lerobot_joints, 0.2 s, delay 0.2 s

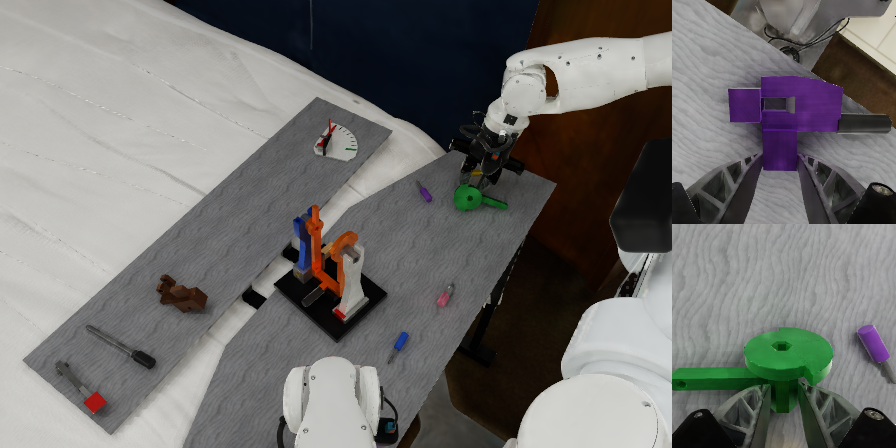R joints 25 -3 -50 -103 3 -7 54, 332 -371 161, 11 23 -97, 95 27 17, 22. L joints 40 -11 -15 -131 22 -4 -72, 262 229 161, 2 -4 -100, -54 84 -5, 24. Camera 108 450 1038, 36 -52 -78, -82 -57 0
{"right_j1.pos": 24.6, "right_j2.pos": -3.3, "right_j3.pos": -50.0, "right_j4.pos": -103.3, "right_j5.pos": 3.3, "right_j6.pos": -6.6, "right_j7.pos": 54.2, "right_grip.pos": 27, "left_j1.pos": 40.3, "left_j2.pos": -10.8, "left_j3.pos": -15.5, "left_j4.pos": -130.6, "left_j5.pos": 21.8, "left_j6.pos": -4.4, "left_j7.pos": -71.8, "left_grip.pos": 29}

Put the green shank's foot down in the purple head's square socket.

{"right_j1.pos": 28.0, "right_j2.pos": 1.4, "right_j3.pos": -47.2, "right_j4.pos": -109.1, "right_j5.pos": -1.3, "right_j6.pos": -6.4, "right_j7.pos": 57.5, "right_grip.pos": 0, "left_j1.pos": 37.8, "left_j2.pos": -7.0, "left_j3.pos": -17.9, "left_j4.pos": -134.3, "left_j5.pos": 20.3, "left_j6.pos": -10.1, "left_j7.pos": -72.2, "left_grip.pos": 0}
